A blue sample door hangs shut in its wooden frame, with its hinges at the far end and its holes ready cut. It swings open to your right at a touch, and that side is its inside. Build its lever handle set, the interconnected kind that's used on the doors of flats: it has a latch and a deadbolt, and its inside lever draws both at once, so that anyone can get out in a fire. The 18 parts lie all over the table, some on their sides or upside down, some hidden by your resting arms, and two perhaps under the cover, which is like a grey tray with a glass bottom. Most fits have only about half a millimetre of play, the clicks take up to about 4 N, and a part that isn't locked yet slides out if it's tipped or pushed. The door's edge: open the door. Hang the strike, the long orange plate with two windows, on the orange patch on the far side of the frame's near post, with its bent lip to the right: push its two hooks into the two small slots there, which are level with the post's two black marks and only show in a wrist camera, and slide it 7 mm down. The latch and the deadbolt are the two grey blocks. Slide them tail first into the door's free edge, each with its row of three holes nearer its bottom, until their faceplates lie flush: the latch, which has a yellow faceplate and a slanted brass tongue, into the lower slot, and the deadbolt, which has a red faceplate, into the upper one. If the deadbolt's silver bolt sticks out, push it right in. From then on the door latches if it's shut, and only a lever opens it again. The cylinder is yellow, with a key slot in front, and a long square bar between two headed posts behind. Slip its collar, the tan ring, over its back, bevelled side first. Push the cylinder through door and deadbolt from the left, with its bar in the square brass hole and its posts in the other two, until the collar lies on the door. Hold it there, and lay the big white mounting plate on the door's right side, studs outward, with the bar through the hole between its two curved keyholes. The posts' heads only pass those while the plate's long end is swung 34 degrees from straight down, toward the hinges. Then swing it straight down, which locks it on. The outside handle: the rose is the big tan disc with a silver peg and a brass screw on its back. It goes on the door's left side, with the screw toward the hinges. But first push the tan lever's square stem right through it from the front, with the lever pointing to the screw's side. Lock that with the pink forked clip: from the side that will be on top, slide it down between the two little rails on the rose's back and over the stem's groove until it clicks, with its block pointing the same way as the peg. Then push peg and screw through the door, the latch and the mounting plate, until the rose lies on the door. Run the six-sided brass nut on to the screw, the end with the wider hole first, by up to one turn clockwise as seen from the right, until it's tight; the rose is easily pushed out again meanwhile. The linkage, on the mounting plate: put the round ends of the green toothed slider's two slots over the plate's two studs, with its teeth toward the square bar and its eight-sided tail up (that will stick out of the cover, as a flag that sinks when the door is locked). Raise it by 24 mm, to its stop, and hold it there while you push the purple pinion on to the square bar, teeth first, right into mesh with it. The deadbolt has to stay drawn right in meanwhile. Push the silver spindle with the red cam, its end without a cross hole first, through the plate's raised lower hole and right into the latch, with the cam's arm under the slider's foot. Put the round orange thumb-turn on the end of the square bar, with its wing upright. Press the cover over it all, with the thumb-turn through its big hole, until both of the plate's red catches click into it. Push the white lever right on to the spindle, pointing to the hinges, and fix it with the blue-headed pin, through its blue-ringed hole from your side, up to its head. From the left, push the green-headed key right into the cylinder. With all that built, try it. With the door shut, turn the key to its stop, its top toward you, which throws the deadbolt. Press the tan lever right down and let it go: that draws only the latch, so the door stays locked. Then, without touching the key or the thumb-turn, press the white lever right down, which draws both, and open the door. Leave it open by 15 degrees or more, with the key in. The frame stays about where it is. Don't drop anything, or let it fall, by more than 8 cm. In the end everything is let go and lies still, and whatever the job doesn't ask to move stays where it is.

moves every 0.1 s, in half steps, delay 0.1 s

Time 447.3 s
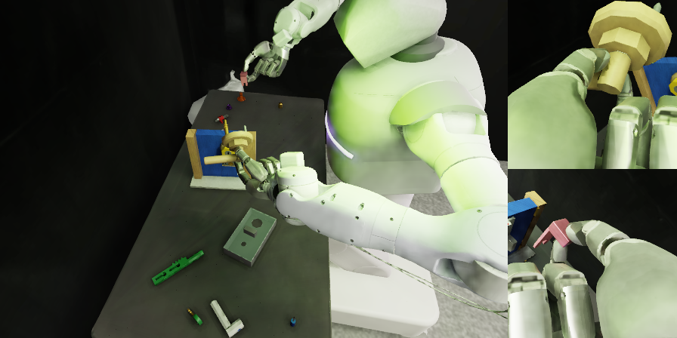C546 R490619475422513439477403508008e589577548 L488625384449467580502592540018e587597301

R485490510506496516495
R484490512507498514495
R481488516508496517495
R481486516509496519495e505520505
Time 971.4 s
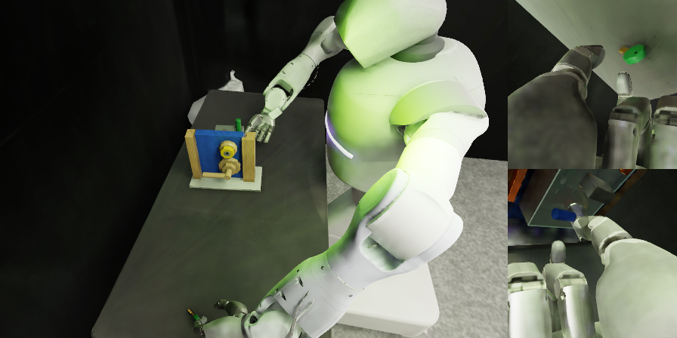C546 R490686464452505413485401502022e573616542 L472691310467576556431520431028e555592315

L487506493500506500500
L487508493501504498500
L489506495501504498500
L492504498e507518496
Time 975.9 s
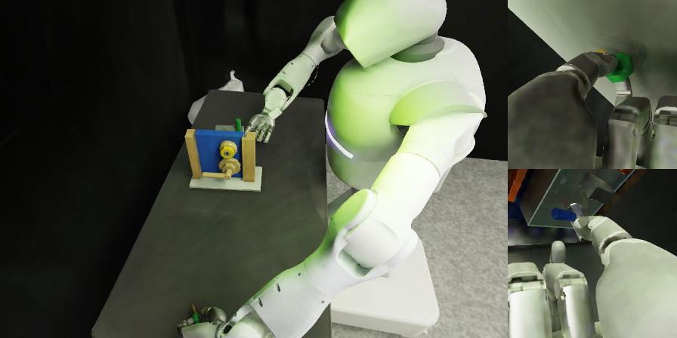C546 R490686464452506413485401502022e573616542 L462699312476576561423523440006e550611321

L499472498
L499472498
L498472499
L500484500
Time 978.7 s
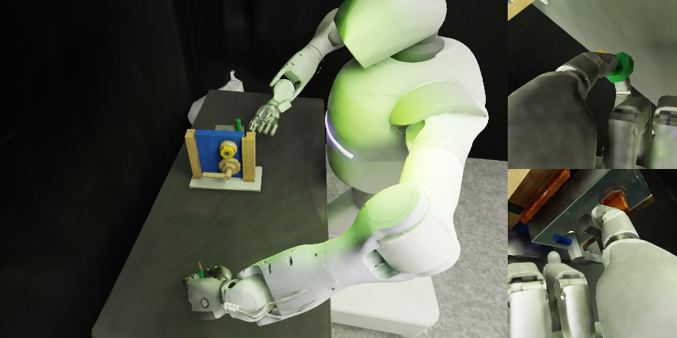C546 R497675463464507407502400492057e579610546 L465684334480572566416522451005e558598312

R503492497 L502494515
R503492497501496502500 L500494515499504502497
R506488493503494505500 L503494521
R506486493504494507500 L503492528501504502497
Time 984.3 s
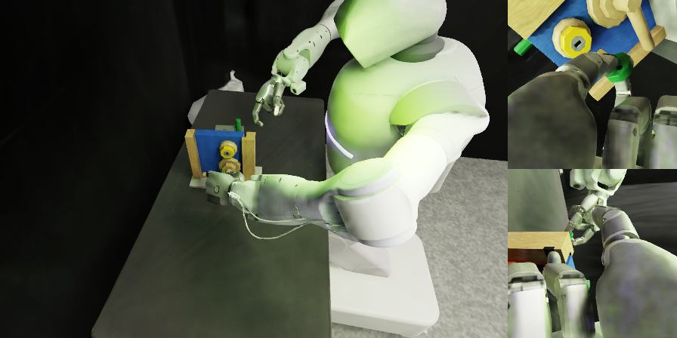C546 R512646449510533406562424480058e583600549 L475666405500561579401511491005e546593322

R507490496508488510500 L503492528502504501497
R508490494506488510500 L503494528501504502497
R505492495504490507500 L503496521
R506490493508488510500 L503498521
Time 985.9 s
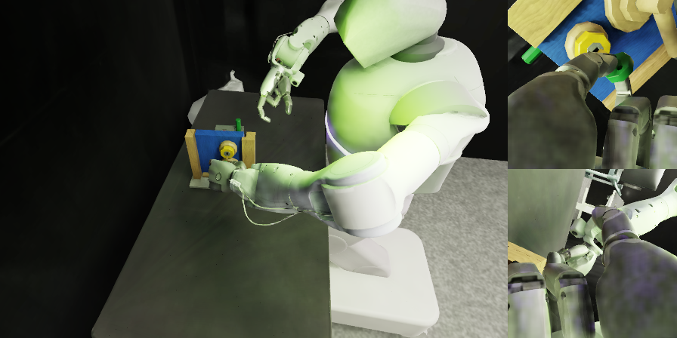C546 R519640445532560426586449496058e579596548 L476665415501561579401510494005e543593326

R507496496508488508500
R505496497508486508500
R502498499505492505500
R504498499504492507500
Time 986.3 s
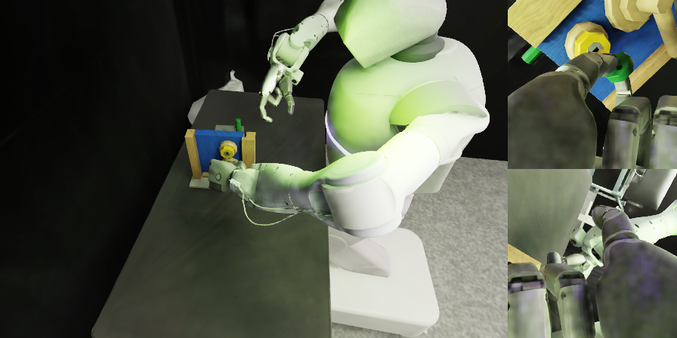C546 R520639444534565432589454501058e578595547 L476665415501561579401510494005e543593326

R507498498508488508500
R507496498508486508500e489484495
R505498497508486510500e491482496
R502498499504492507500
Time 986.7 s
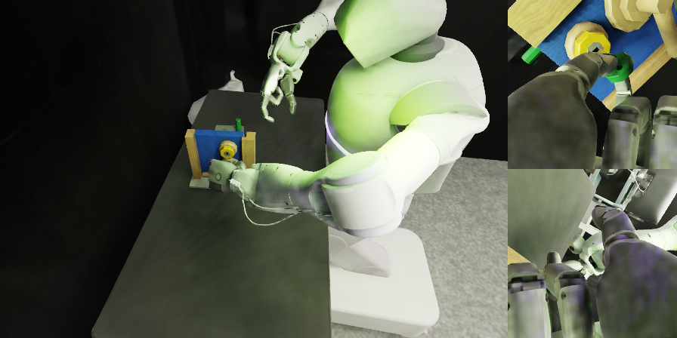C546 R521639444536570438591458505058e577593547 L476665415501561579401510494005e543593326

R504498499505490505500
R507498498508486508500
R507498498510486511500
R507498498508488508500
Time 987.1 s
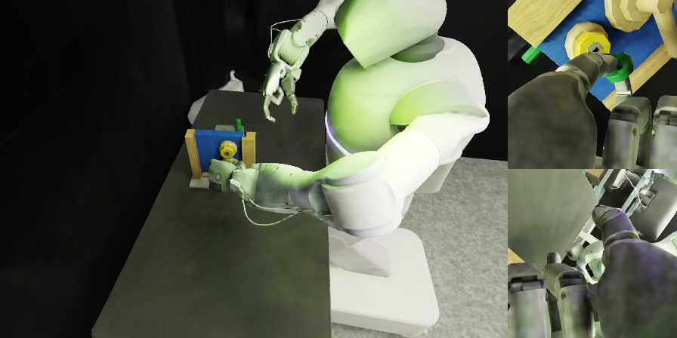C546 R522639444536576446593464512058e575592546 L476665415501561579401510494005e543593326

R502500499505494503500
hold
hold
hold
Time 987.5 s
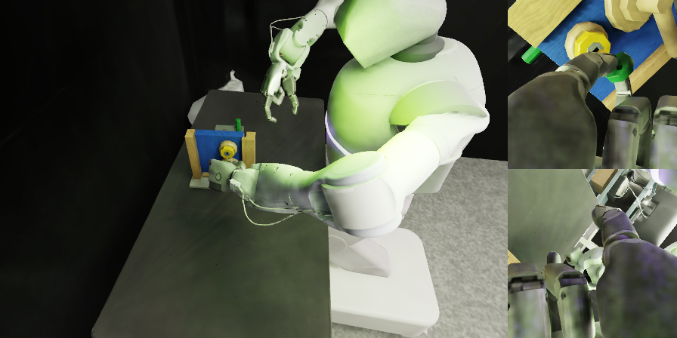C546 R523639444536578449593466514058e574591546 L476665415501561579401510494005e543593326

R504498499506488508500
R509498496514476516500
R510498494516472519500
R507500496516472519500
R505500495518474519500
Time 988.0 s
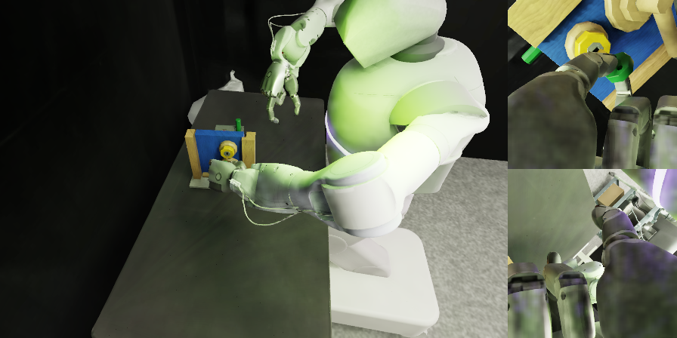C546 R524639443534587464593474527058e571589544 L476665415501561579401510494005e543593326

R505500495518474519500
R503500495516472519500
R502500494516474519500
R502502494516474519500
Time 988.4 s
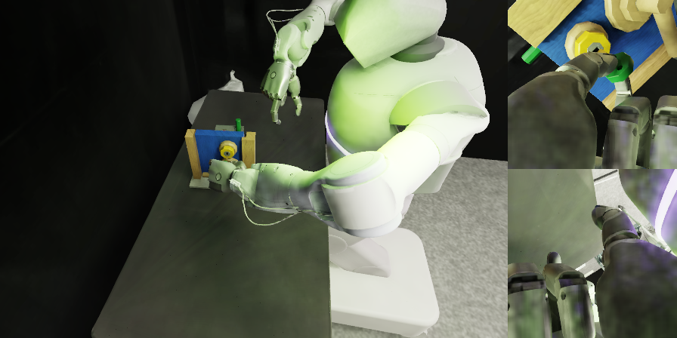C546 R525639443527595481589483542058e567587542 L476665415501561579401510494005e543593326

R500502494516474519500
R497502495515474521500
R495502495515474521500
R493504494516474519500
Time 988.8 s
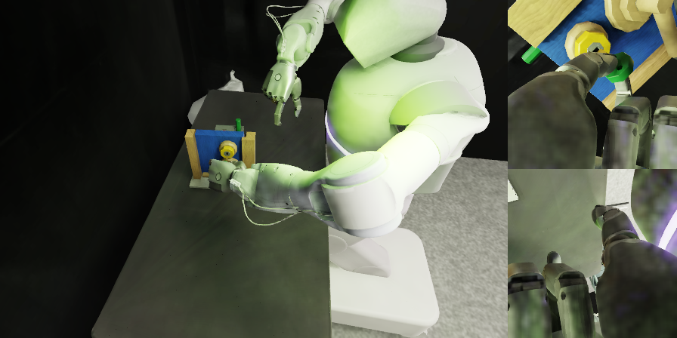C546 R525639442514599497581490557058e562584538 L476665415501561579401510494005e543593326

R489504493517474521500
R487504493515474523500
R486506492515474521500
R484506492515474521500
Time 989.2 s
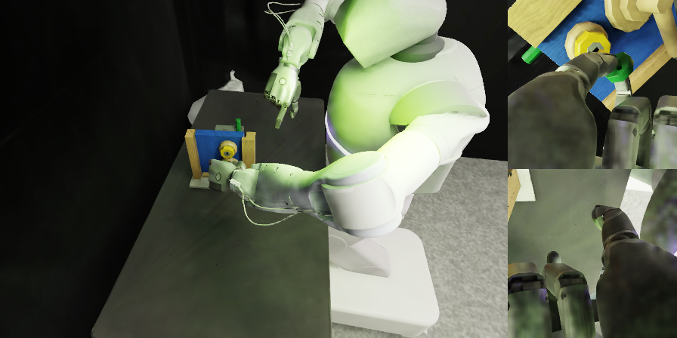C546 R522640440497599510570495571058e558582535 L476665415501561579401510494005e543593326

R479506492515474523500
R477508492513476522500
R477508492511478520500
R483504493507486512500
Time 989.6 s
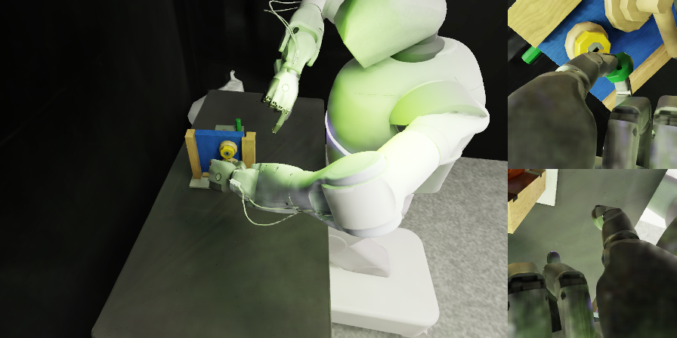C546 R517642439478596518557497582058e555579531 L476665415501561579401510494005e543593326

R483504493507486512500
R477508494510480517500
R481506495509484515500
R483504493507486514500
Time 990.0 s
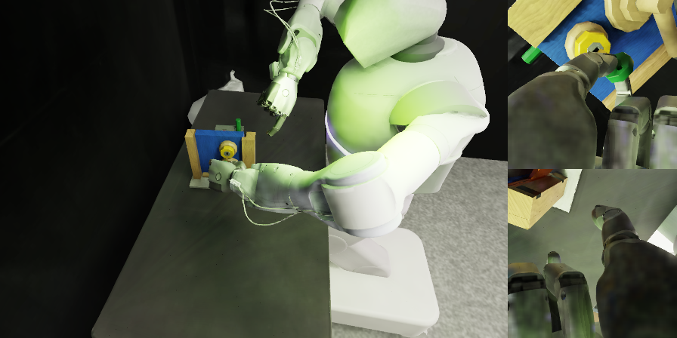C546 R513643438466592521547498588058e552576528 L476665415501561579401510494005e543593326

R481506493507484514500
R483506495509484515500
R490504497506490508500
R491504496504492507500e495504497
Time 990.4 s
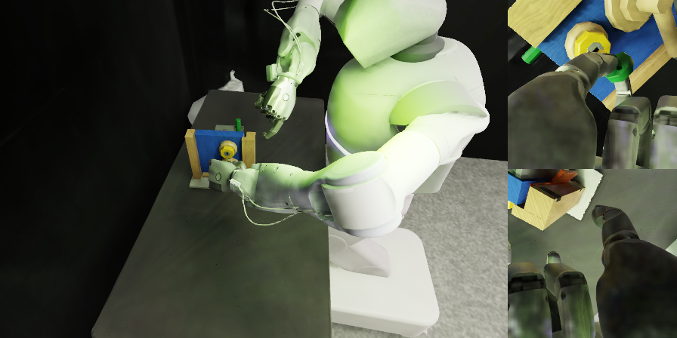C546 R509644437454586521538497593058e551575525 L476665415501561579401510494005e543593326

R486504496506490510500e495504495
R488504497506488510500
R489504495504490509500
R491504496504492507500
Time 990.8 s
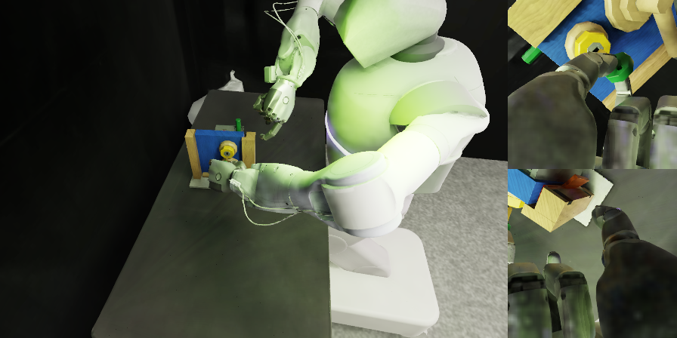C546 R507645436448583521532496595058e550575524 L476665415501561579401510494005e543593326

R492504498505492505500
R492502498505492505500
R492502498502492507500e500474485
R493502496502494507500e500472485
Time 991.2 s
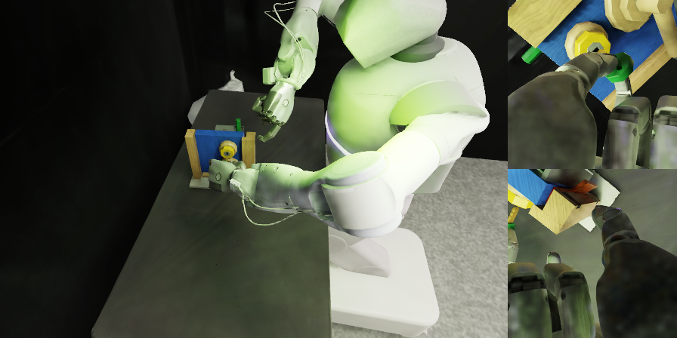C546 R504646436442579520526494596058e549574523 L476665415501561579401510494005e543593326

R493502496503496505500
R494502498503496503500
R496502501
R496504501499498502500e501480488
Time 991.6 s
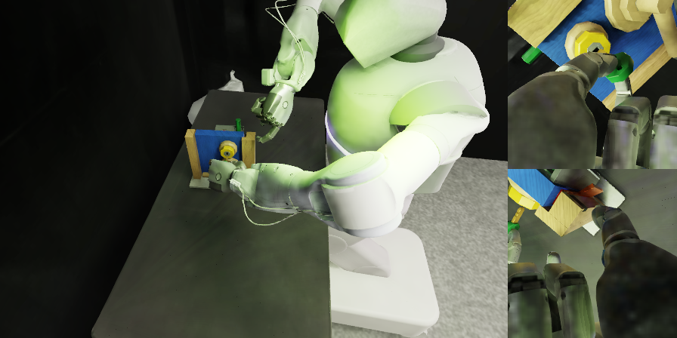C546 R503646435439576520523493597058e549570520 L476665415501561579401510494005e543593326

R496506501e502476486
R496504499502498501500
R496506499
R496506501
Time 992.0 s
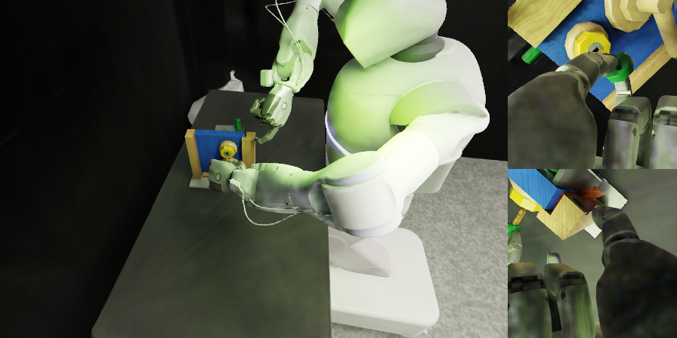C546 R502647435438576519522493597058e549567519 L476665415501561579401510494005e543593326

R496506501499498502500
R496506501e501482488
Re502480486
hold
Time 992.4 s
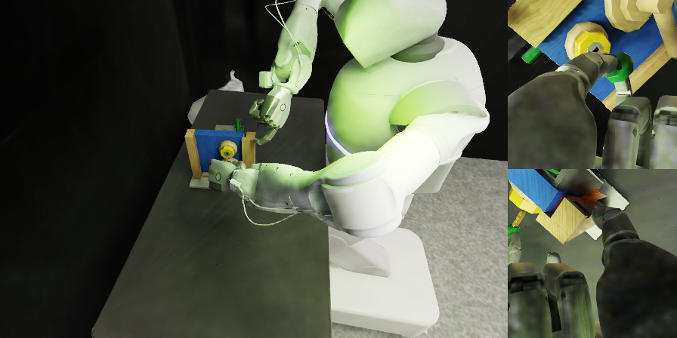C546 R501648436437575519521493598058e549566517 L476665415501561579401510494005e543593326

hold
hold
R496504499 L499500502
R492508500 L499500502502500501498
R493512502
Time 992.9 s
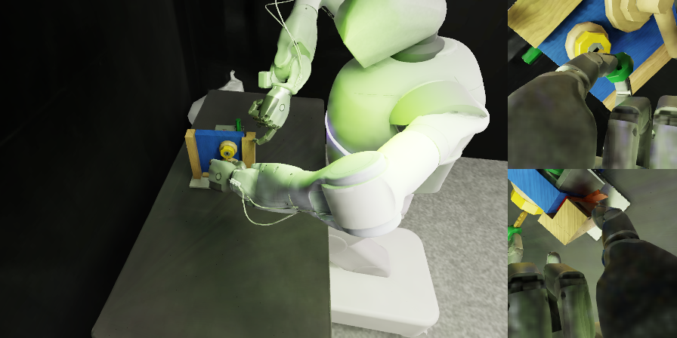C546 R500648436437575519521493598058e549565517 L476665415501561579401510494005e543593326

R493510502 L500502500
R494508500e498486485 L498500501
R494508500e498482483
R496504501
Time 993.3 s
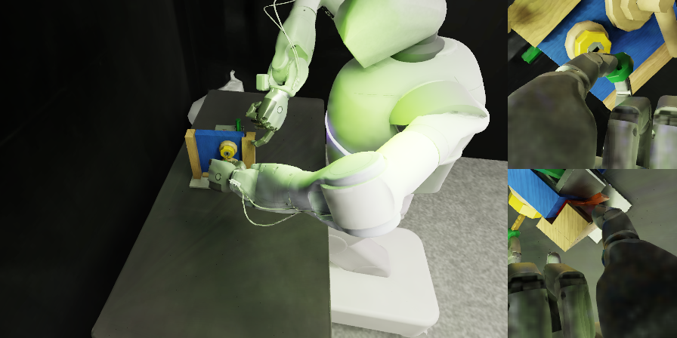C546 R499650436437575519521493598058e548564515 L476665415501560580401510494005e542593326

R498504501
R496504501 L500502500502500501498
R496506499
R496506499e497490487
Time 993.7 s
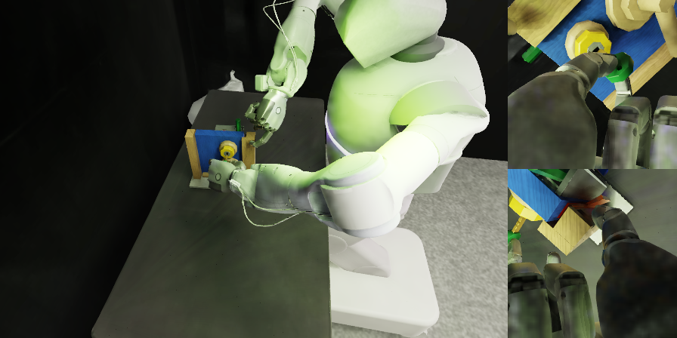C546 R498651436437575519521493597058e548563514 L476665415501560580401510494005e542593326

R496506501e500488485 L499500502
R496504501
R496506501
R496506501 L500500500502500501498
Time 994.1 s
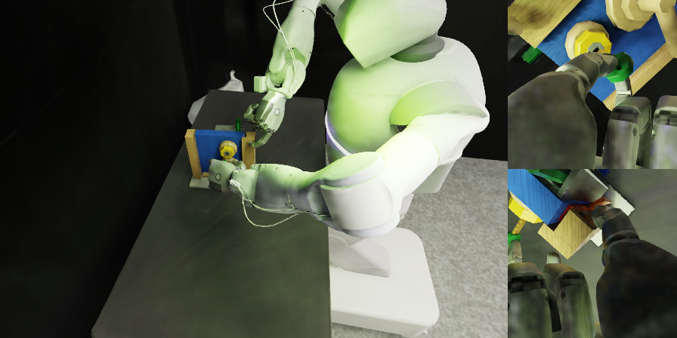C546 R497652436437575519521493598058e548562512 L476665416501560580401510494005e542594327

R496506501
R496506501 L498500499
R498504499e499490489
R498502499500500500460e501488488 L499500502502498501498
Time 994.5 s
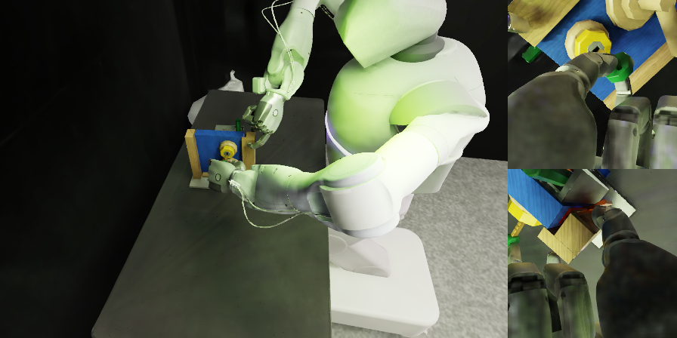C546 R496654437437575519521493598058e547563512 L475665416501559581401510494005e542594327

R500500500500500500460 L499502504
R500500500500500500462
R500500500500500500462
R500500500500500500462
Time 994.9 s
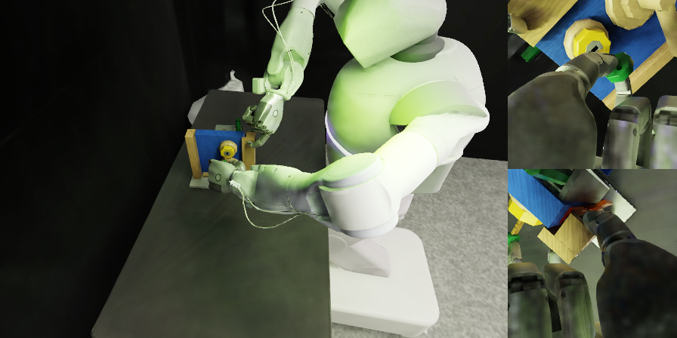C546 R496654436437575519521493598041e547561510 L475665416500558581401510493005e542594327

hold
L501500504501500502498
L502498507
L504500507502498501498
L502500507
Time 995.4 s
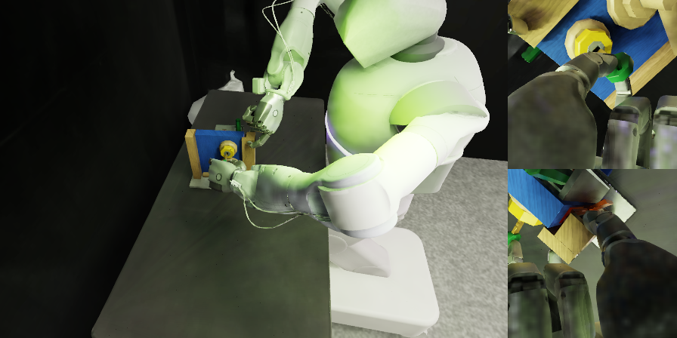C546 R496654436437575519521493598041e547561510 L475665417499557582401508493005e542595327

L502500507
L500500506
L500500506
L500500506
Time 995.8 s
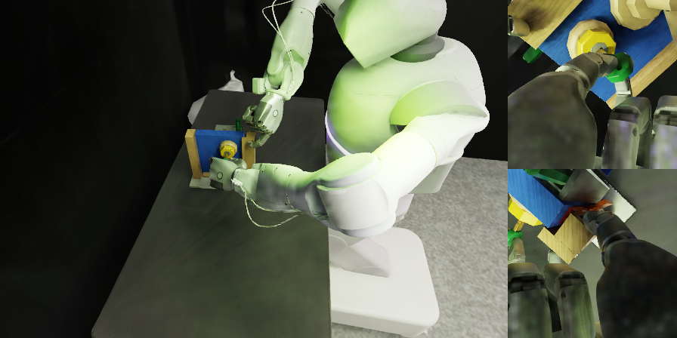C546 R496654436437575519521493598041e547561510 L476665418499557582401508492005e541595327

L500500506
L500500506
L500500506
L500500506
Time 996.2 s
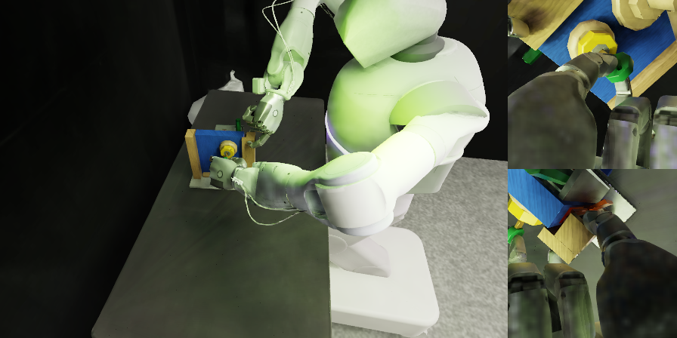C546 R496654436437575519521493598041e547561510 L476665420498557582401509492005e541595328

L501500504
hold
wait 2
L501502502
L500502506
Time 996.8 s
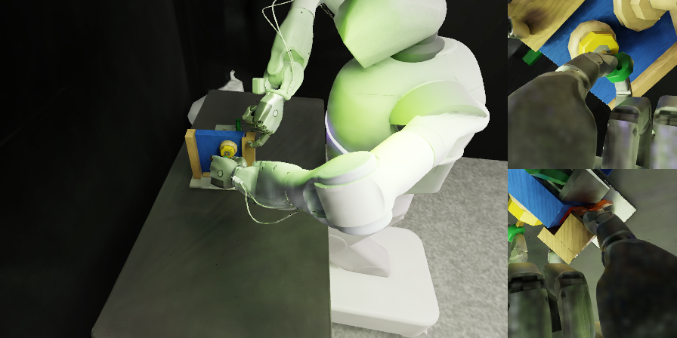C546 R496654436437575519521493598041e547561510 L476665420498557582401508492005e540595329

L500500508
L500500506498498499498
hold
L501500504
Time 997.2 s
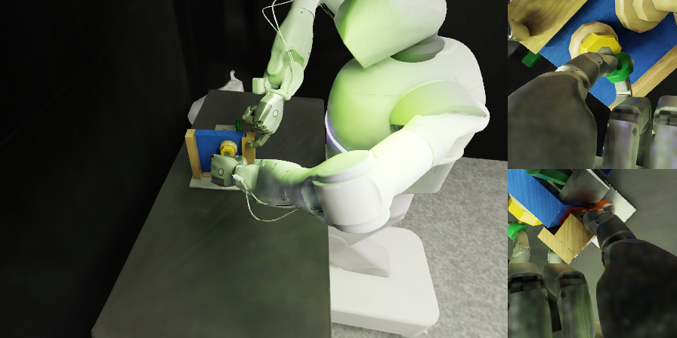C546 R496654436437575519521493598041e547561510 L476665422498557582401509492005e540595329

L500500506
L500500508
L501500504
L501500504
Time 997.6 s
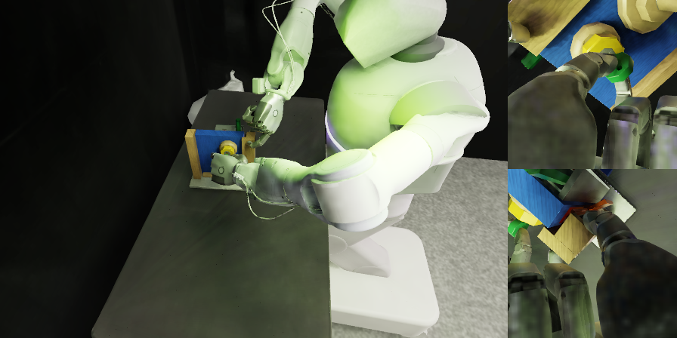C546 R496654436437575519521493598041e547561510 L476665423498558582401509491005e539595330

L498500506
hold
hold
hold
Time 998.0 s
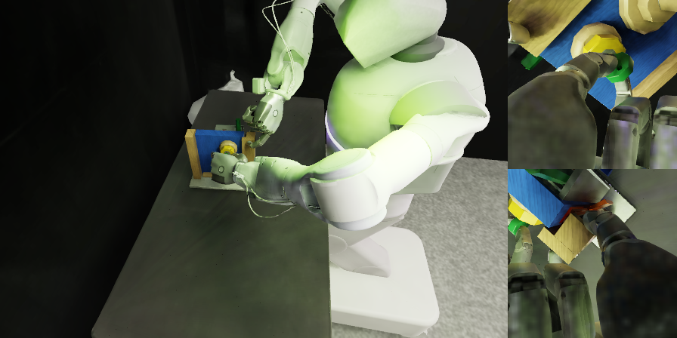C546 R496654436437575519521493598041e547561510 L476665424498558582401509491005e539595331

hold
L500500500
L501500502
hold
L501500504
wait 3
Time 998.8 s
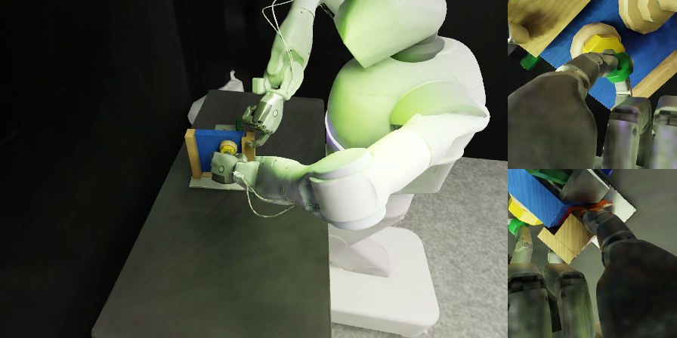C546 R496654436437575519521493597041e547561510 L476665424497558582401509491005e539595331

hold
L502500501498502506498
L502500501499502512498
L502500501500502515498
L502502501502502515498
L502502501502502515498
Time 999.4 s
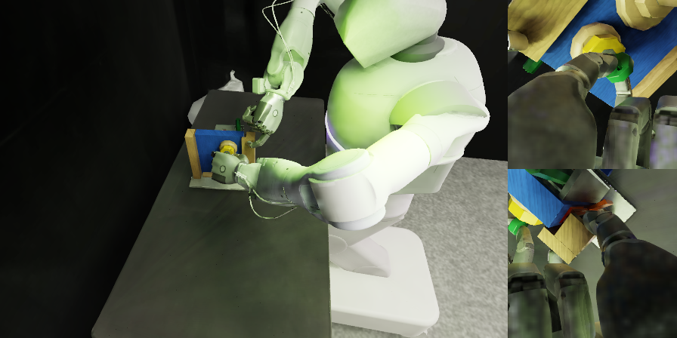C546 R496654436437575519521493597041e547561510 L476665424494558581400502491005e539596331

L502502501500502516498
L502500501500502516498
L502500501502502515498
L502502501502502515498
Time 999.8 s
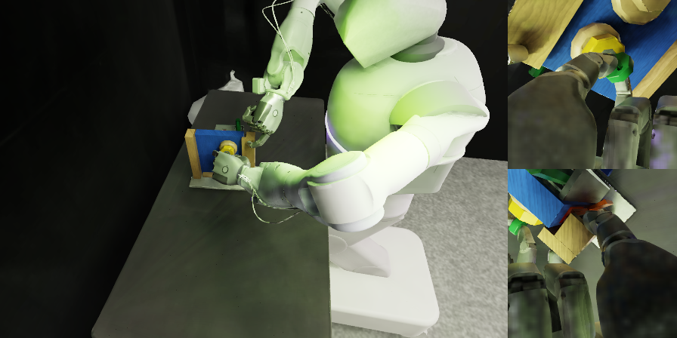C546 R496654436437575519521493597041e547561510 L476665424487556582401489492005e538598332

L502502501500500516498
L502502501500502516498
L502500501500502515498e505522495
L504502501500502515498e508524494
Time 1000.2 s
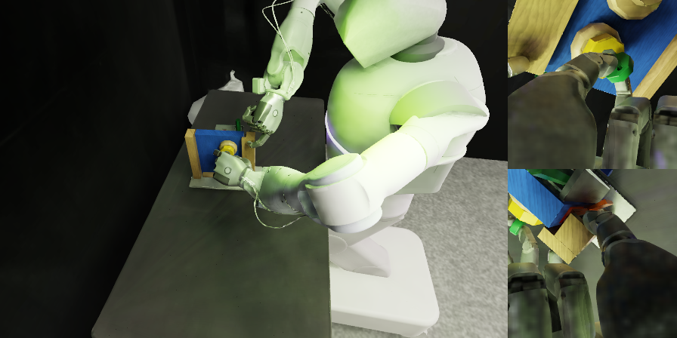C546 R496654436437575519521493597041e547561510 L476665424481553583403477493005e538600332

L502502501500502516498
L502502501500504516498
L504502501500504515498
L504502501500504515498
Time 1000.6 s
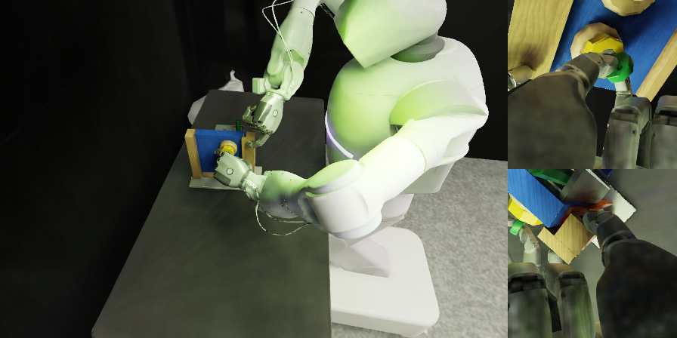C546 R496654436437575519521493597041e547561510 L476665424476550583406466494005e539604332

L502502501498504516498e510528492
L502502501498504516498e513532489
L504502501500504515498
L504502501500504516498
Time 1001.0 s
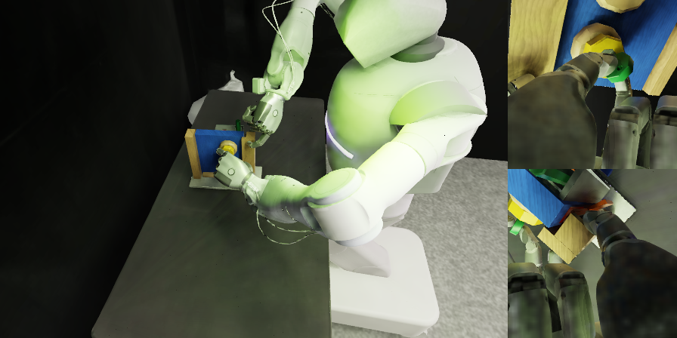C546 R496654436437575519521493597041e547561510 L476665424473548583410456496005e540608331

L504502501498504516498
L504502501498504516498e512528495
L504502501498504516498e517534492
L504504501498504514498
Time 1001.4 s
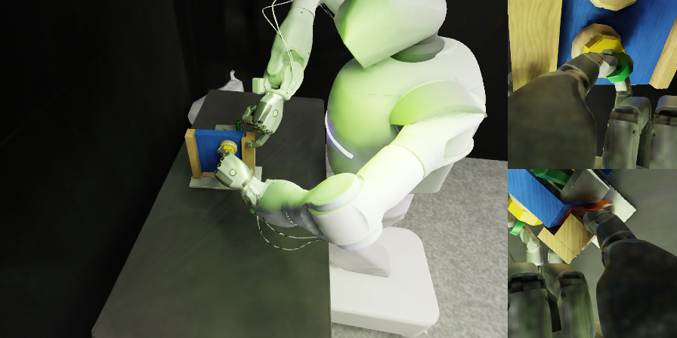C546 R496654436437575519521493597041e547561510 L476665424468545584417444498005e541612331

L504504501498504514498
L504504501496506514498
L504504501496506514498
L504502501498504508498e511518497
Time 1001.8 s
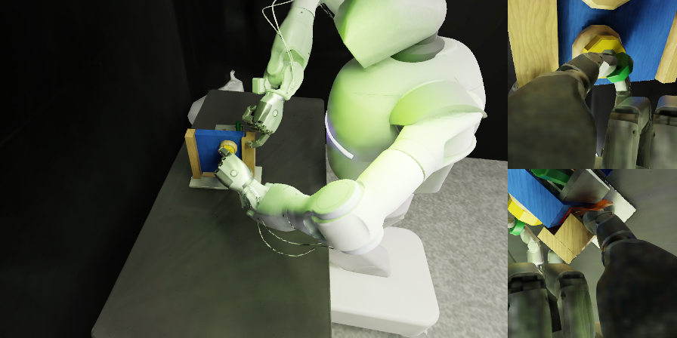C546 R496654436437575519521493597041e547561510 L476665424465542584423436501005e543616331

L504504501
L504504501
L503502503
L503502503
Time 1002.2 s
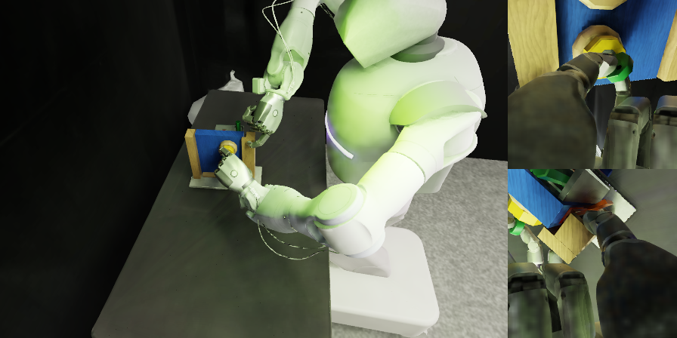C546 R496654436437575519521493597041e547561510 L476665424465541584425434501005e544618330

L504502501
L504502501
L503502503
L503502503
L504504501
L504504501
L503502503
L503502503
L502502501497502505498
L502502501497504512498
L502502501496504514498
L502504501496504514498
L502504501496506515498
